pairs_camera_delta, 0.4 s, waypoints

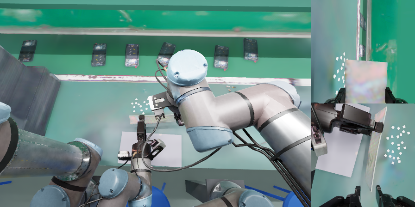R 78 35 589, 6 34 94, -21 -92 35, 29. L -57 78 690, -2 -79 61, -1 -61 -79, 67. Camera 765, 0 -40 -92

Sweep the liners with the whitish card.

R: position x=-51 y=+26 z=+31 rotation rx=-3.4 ry=+2.0 rz=+13.5 grip=+1 | L: position x=+25 y=+16 z=-7 rotation rx=+14.1 ry=-0.7 rz=+3.4 grip=-41
